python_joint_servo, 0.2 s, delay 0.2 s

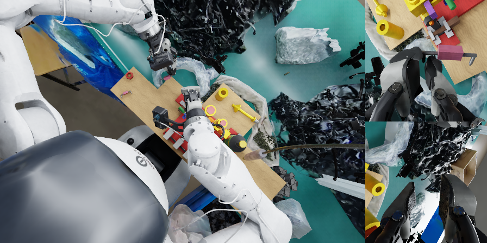R joints -18 -57 26 -129 -62 -48 63, 367 55 362, 47 62 -63, 42 47 78, 26. L joints -34 -39 50 -91 73 -40 47, 396 163 285, -14 -73 -67, -82 46 -33, 3. Camera 241 -31 985, 6 6 -100, 69 -73 0
right.servo_j([-0.307, -0.991, 0.449, -2.259, -1.085, -0.831, 1.091])
right.gripper.move(0.026)
left.servo_j([-0.600, -0.685, 0.864, -1.592, 1.279, -0.704, 0.814])
left.gripper.move(0.003)

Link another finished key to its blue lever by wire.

right.servo_j([-0.157, -1.147, 0.229, -2.198, -1.125, -0.797, 1.207])
right.gripper.move(0.028)
left.servo_j([-0.618, -0.720, 0.901, -1.570, 1.210, -0.685, 0.835])
left.gripper.move(0.000)
